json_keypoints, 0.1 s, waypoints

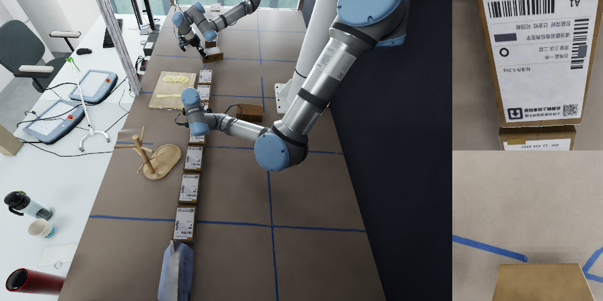R 590 -341 63, -47 -17 -87, 34 -94 0, 79. L 571 252 81, 0 -48 -88, 100 -1 0, 87. Camera 408 1111 1003, 1 -57 -82, -100 -3 1
{"right": {"points": [645.7, -320.3, 166.9, 572.9, -294.1, 62.7, 606.2, -387.3, 63.0]}, "left": {"points": [571.2, 309.3, 186.6, 624.3, 251.3, 81.3, 517.0, 252.2, 81.4]}}

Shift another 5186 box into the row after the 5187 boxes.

{"right": {"points": [646.8, -321.4, 167.3, 580.3, -313.7, 63.5, 600.1, -368.8, 63.3]}, "left": {"points": [572.1, 308.9, 186.8, 624.7, 251.0, 81.0, 516.9, 252.2, 81.7]}}
